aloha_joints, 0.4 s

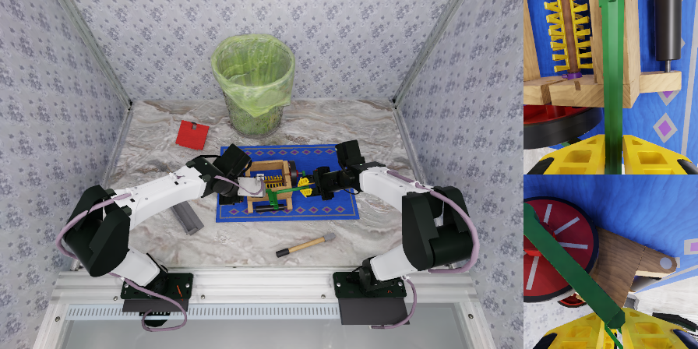R joints 11 88 44 -22 -44 93, 281 -131 88, 15 73 -67, -91 -16 -38, 10. L joints -42 90 60 -38 -1 50, 266 73 95, 29 -23 -93, -95 -1 -30, 10. Camera -112 -2 853, 50 0 -87, 0 -100 -1
[-0.737, 1.572, 1.041, -0.656, -0.024, 0.870, 0.10, 0.197, 1.538, 0.773, -0.385, -0.761, 1.617, 0.11]

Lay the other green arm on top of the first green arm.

[-0.737, 1.572, 1.041, -0.656, -0.024, 0.870, 0.00, 0.200, 1.550, 0.778, -0.391, -0.771, 1.614, 0.00]
